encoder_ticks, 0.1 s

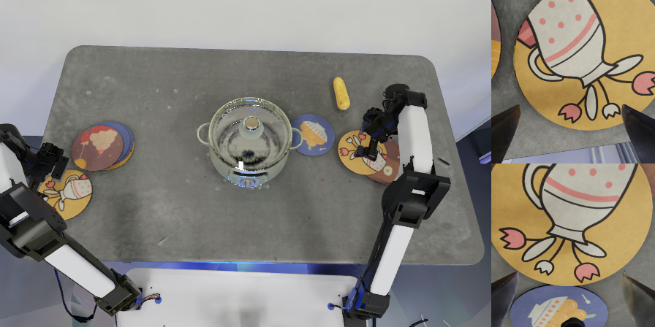R joints -8 135 127 -79 -12 99, 470 -340 66, 4 20 -98, -95 31 2, 88. L joints 41 116 93 -63 -1 140, 305 571 55, 1 5 -100, -99 16 0, 88. Camera 10 30 944, 39 -2 -92, 3 -100 3
1951,3583,3489,1152,1916,3178,88,2509,3373,3112,1334,2034,3640,88

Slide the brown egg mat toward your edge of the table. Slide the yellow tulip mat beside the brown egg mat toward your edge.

1951,3578,3489,1152,1919,3178,88,2523,3359,3098,1341,2039,3682,88
